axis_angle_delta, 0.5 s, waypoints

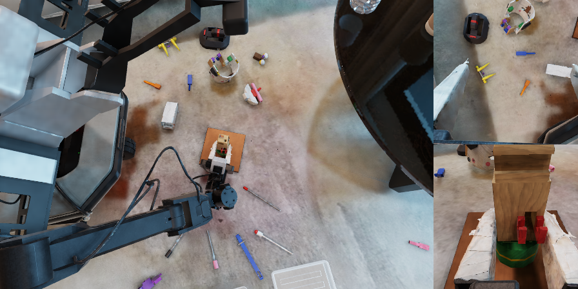R 317 12 60, 22 98 0, 98 -22 -1, 36. L 131 330 433, 58 3 -81, 2 -100 -2, 101. Camera 298 -308 987, 0 33 -94, 100 0 0

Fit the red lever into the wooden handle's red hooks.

right position: 0.0 0.1 0.2; rotation: 0.62 -0.78 -0.08 0.5; gripper: 5.1
left position: 0.0 0.0 0.0
